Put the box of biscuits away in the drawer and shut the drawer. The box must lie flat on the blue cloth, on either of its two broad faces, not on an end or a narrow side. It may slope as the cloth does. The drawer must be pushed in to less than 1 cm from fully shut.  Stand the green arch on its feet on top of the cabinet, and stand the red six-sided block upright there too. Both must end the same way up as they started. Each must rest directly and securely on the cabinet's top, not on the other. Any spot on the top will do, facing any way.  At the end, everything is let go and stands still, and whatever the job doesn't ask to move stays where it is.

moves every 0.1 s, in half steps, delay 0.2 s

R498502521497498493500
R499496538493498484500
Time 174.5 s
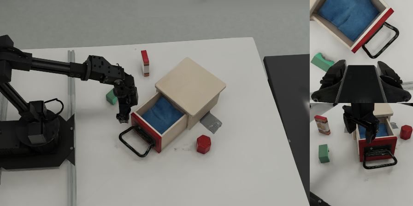C558 R480729391506600503505497600056

R496498565491496471500
R495496583492492462500
R492498600494488457500
R490504605493486455500
R485506608497482455500
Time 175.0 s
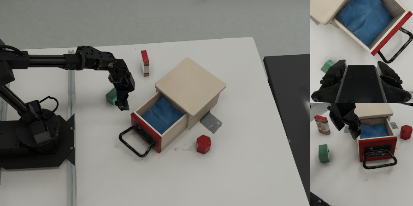C558 R481732406530595496506502600056

R485508608502480455500
R487512604503480457500
R491514607506480454500
R502518598506482454500
R508522591504482455500
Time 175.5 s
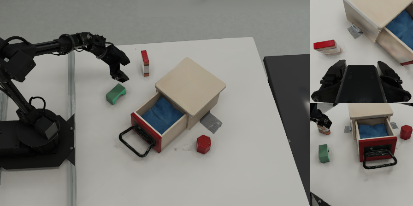C558 R479734432566575503495500600056

R519524568503486463500
R528520558504488470500
R537516534504496480500
R539516518503500492500
R526502508504500494500
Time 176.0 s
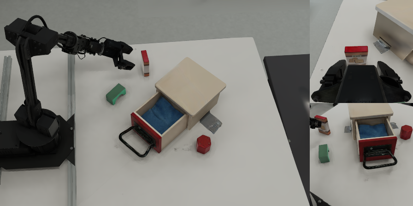C558 R483743447582555514482503598056

R515492504505502496500
R507488506
R505488506
R505488506
R505488506
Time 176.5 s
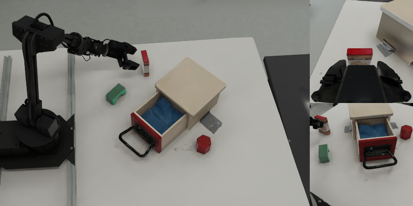C558 R485744448583554514482503598056

R504490505
R503494503
R503494501
R502496499
hold
hold
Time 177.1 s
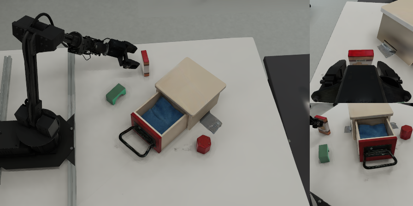C558 R485744448583554514482502598056

R511506504
R520512506500496500500
R527518506
R525524502
R523522503
R523520503
R517516503
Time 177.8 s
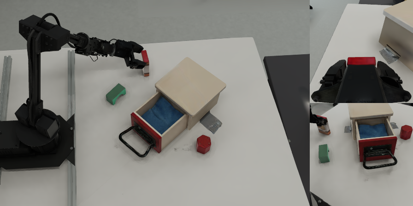C558 R492746450584552516481501598056

R510516502
R503510501498500501460
R498506501498500501460
R498506501499500503460
R498506501499500503460
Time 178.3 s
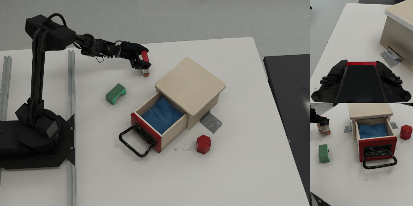C558 R494747450584552516481501598049

R498506501498500501460
R498504501
R499504498
R499504498
hold
R496478502
R494452505500498500490
R505422491496504500490
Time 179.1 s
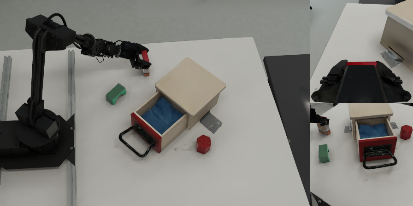C558 R494747450584553515481502598050

R518400477491514500490
R527398466484518507490
R526408455477518512490
R527424442473514523490
R523436439470510531490
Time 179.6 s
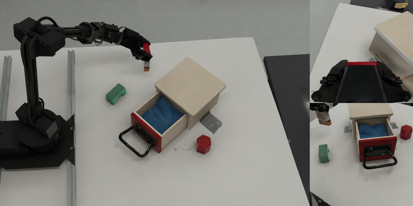C558 R497731444579561498488519597050

R522448431471504539490
R520458427472498545490
R518470422474490551490
R515482421479486555490
R514492413489480558490
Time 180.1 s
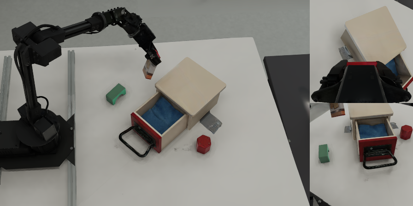C558 R502723428550584477472541587050

R515496410496476559490
R512512405503476556490
R515526406510474552490
R509556422516480541490
R508572435520484530490
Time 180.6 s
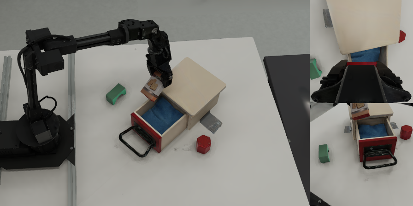C558 R504724406507598481434519573050

R504576465514490518490
R499576483506500508490
R496562495
R495550498
R496532500
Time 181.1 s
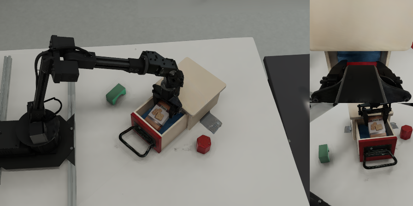C558 R507741397495599491428502570050

R495522498
R497510499500500500514
R497502499500500500507
R497500499500500500506
hold
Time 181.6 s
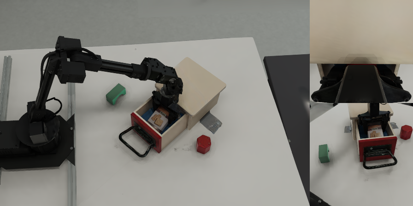C558 R507746397494599491428502569055

hold
hold
hold
hold
hold
hold
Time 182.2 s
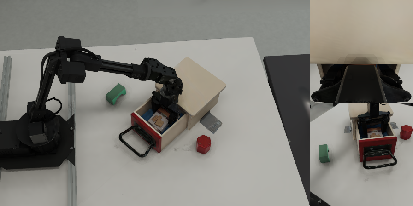C558 R506746397494599491428502569055

R503468501501498497500
R504440505500496496500
R492424492515496489500
R483414481528496479500
R464426453537498470500
R448448431542498466500
R437478423539502465500
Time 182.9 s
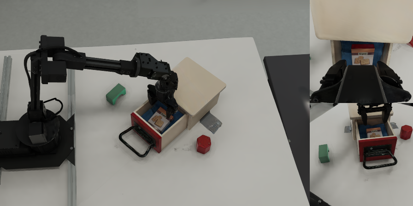C558 R501731392507599513424497565055

R435502428534506463500
R444528448529508467500
R458538464525510472500
R472548482520508480500
R487548490516508486500
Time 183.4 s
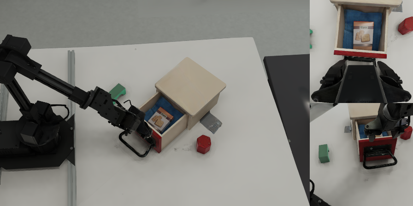C558 R488735379533586538425500566055

R499540507510504493500
R505534515
R504518514
R501508508
R500504504
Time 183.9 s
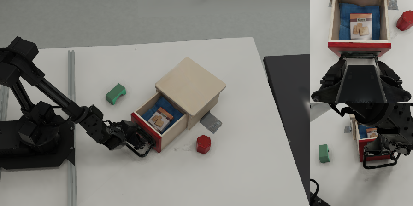C558 R488742379543580541429502571055

R500504504
R502502504
R500502504
R500502504
hold
hold
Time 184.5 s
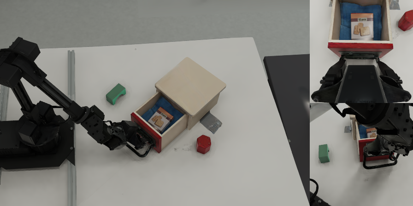C558 R488742379543580542429502570055

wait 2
R512498508
R524494514501502497500
R534496527
R538494531
R546496543
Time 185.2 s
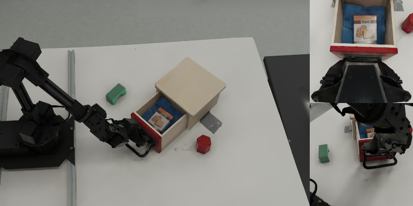C558 R490743382542580542428501570055

R552494553
R554494557499496498500
R555494559
R552494553
R548492549
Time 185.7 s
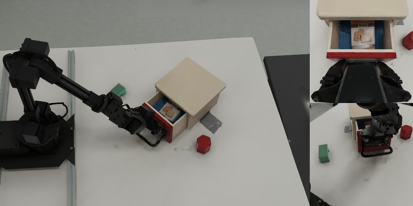C558 R501744393542581541430500571055

R539492538
R533492534
R526492524
R519492518
R511492510
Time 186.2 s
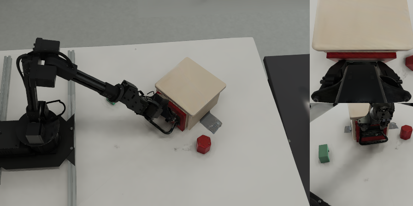C558 R509744401542581542429500571055

R510492507
R509492505
R509492505
R506492504
R506494504
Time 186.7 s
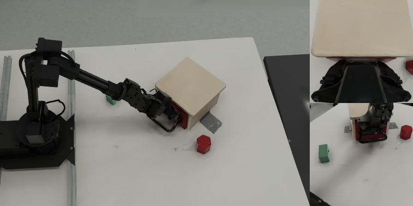C558 R510744402542581542429500571055

R506494504
R503494503
R503496501
hold
hold
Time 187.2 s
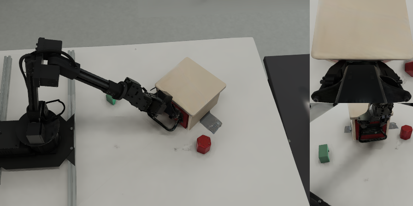C558 R511743403543580542429501570055

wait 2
R482488484
R463478466499500503500
R435474477490498513500
R413474497482494523500
R404478525476490526500
R398484546474490529500
R398498561474490529500
R405506567473492527500
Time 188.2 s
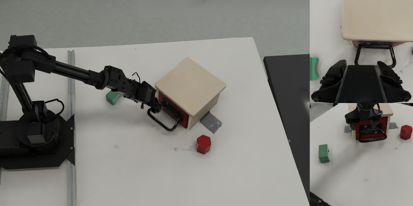C558 R492736405525592530426499567055

R413526565470492526500
R425538562469492525500
R443550543471494519500
R455560527472496517500
R474552510483500510500
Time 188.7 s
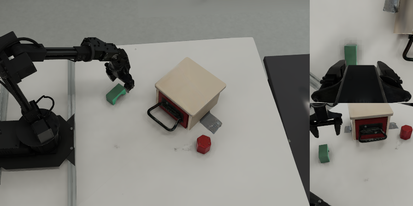C558 R473741422505600508423499564055

R485548496490500507500
R492530488495502504500
R496514491
R493508490
R495508489
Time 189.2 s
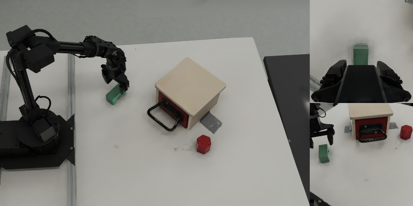C558 R471748424502600501422501563055

R493508490
R493508490
R497506493
R500504496
hold
hold
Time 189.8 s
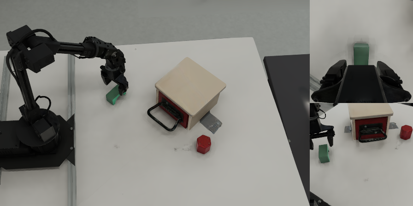C558 R470749424501600501422500563055

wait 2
R497516497
R495534498498500501500
R498542495
R502542495
R502532495498502501500
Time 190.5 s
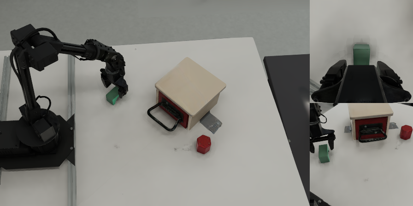C558 R469754423501600500423500564055

R502524495
R503510497500500500460
R501504497500500500460
R502500499500500500460
R502500499500500500471
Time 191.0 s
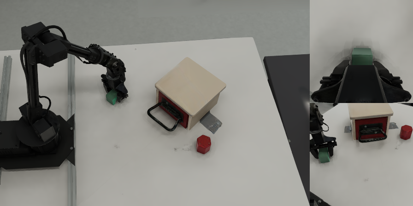C558 R469759423500600500423500563029

R502500499500500500471
R502500499500500500471
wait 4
R504474505501498497490
R507448510503498497490
R526424510
R549406516
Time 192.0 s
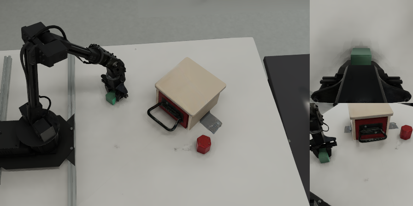C558 R468758422498600497423500564029

R573402516500500496490
R583406513497502499490
R593414507
R596418499
R594434489
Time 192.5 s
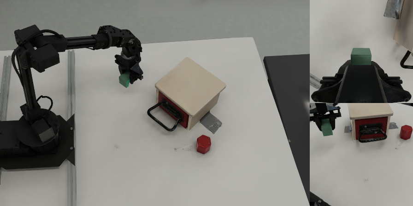C558 R486734426499600498423500564029

R593446487
R586470481502500499490
R582488479
R568510481504500498490
R556526484
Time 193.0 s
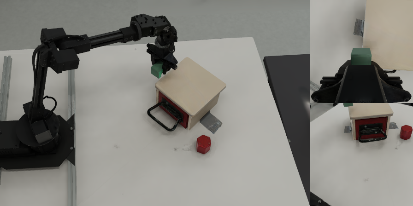C558 R508724422500600499424500564029

R530538489
R509544496500496500490
R499532503
R496522502
R499508503500498500527
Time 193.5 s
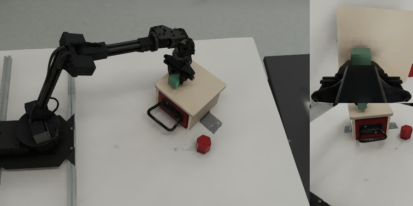C558 R516732418501600499423501564029

R499502503500498500527
R499500503500498500523
R499500503500498500505
hold
hold
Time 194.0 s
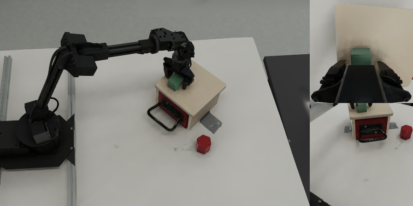C558 R516733418501600499423501564055

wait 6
R501464502501500497500
R502428504502502495500
R516412471504536494500
R530410440505570491500
R550446401504588494500
R561484381503592497500
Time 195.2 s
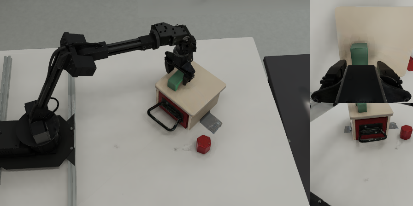C558 R518723415500600499438501579055

R559518377502590499500
R556546381503588501500
R540578399502584505500
R525596414501582508500
R513598450501556508500
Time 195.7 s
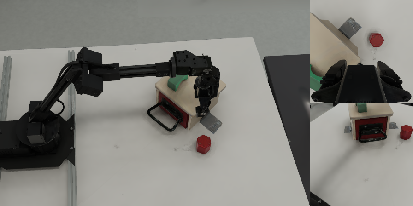C558 R532727386503600498513501599055

R506590475500534504500
R499568492502518504500
R497550499501508502500
R500522500
R497506499
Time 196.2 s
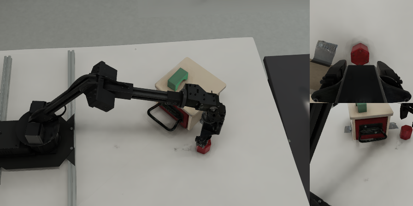C558 R534745379500600498540502592055

hold
hold
hold
hold
hold
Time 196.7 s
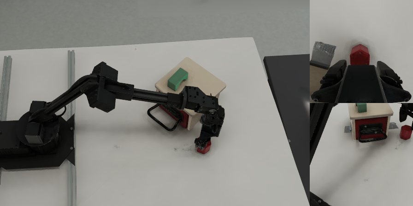C558 R534747379500600498541502591055

hold
R503518501503498501500
R503534503504498498500
R501546502
R497550499
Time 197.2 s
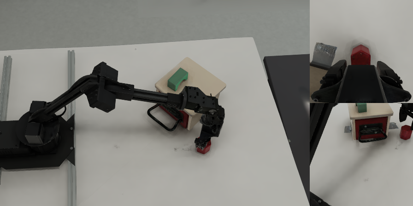C558 R535749380502600499542500591055

R499540498
R497530499
R497518499501498502460
R497510499501498502460
R499506498501498502460
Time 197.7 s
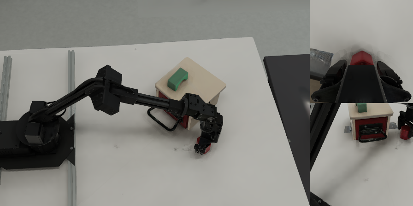C558 R535756380501600500542500591042

R498506496499498503462
R498504496499498503462
R498506496501498502462
R499504498
R497504499
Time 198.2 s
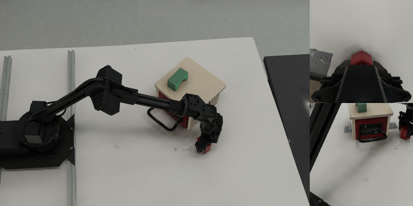C558 R535756380501600500541500591038

R497504499
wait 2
R504472498499500498490
R507442497498500496490
R506410504496496495490
R510382513494492492490
R504358529497490493490
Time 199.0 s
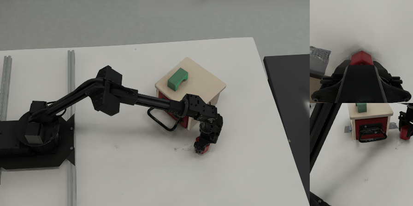C558 R533754379496600500541501591038

R497348537497486493490
R487370559497484493490
R478388582498482495490
R473434595501480497490
R472468598505478496490
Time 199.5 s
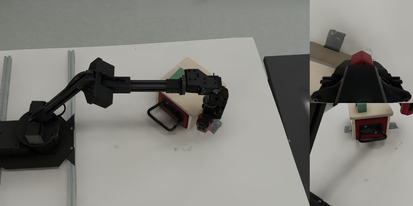C558 R532727388495600499532502595038

R476498579504484494490
R480514559500490491490
R488520536500494491490
R494518520501498493490
R495514509500500496490
